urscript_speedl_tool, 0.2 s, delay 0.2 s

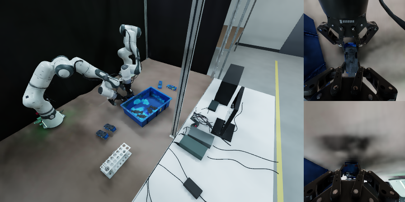R -294 997 1142, 52 72 46, -65 -1 76, 49. L -254 955 1181, 1 100 4, -64 -3 77, 44. Camera 1020, 0 67 75, 100 0 0

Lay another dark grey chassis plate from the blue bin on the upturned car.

speedl(in_tool([0.000, 0.000, 0.000, 0.00, 0.00, 0.00]), a=5) # right
rq_move(227) # right
speedl(in_tool([0.001, 0.000, -0.003, 0.00, 0.00, 0.00]), a=5) # left
rq_move(244) # left
